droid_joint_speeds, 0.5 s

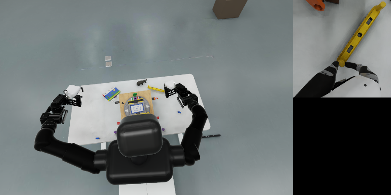R joints 71 -25 -10 42 -76 2 11, 575 -236 36, 6 32 -95, 97 22 14, 11, tips -3 146 195, -4 163 211, -20 118 166, -41 123 160, -62 131 156. L joints -97 67 34 -67 76 5 -19, 512 415 174, 27 -25 -93, 92 -20 32, 31, tips 13 117 202, 14 168 216, 27 115 170, 49 119 164, 70 124 158. Camera -108 -35 1151, 49 -3 -87, -8 -100 -1

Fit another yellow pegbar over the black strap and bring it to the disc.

[0.03, -0.03, 0.00, 0.04, 0.01, 0.03, -0.02, 1.00, 0.000, 0.000, 0.000, 0.000, 0.000, 0.000, 0.000, 0.000, 0.000, 0.000, 0.000, 0.000, 0.000, 0.000, 0.000, 0.00, 0.00, 0.00, 0.00, 0.00, 0.00, 0.00, 0.68, 0.000, 0.000, 0.000, 0.000, 0.000, 0.000, 0.000, 0.000, 0.000, 0.000, 0.000, 0.000, 0.000, 0.000, 0.000]
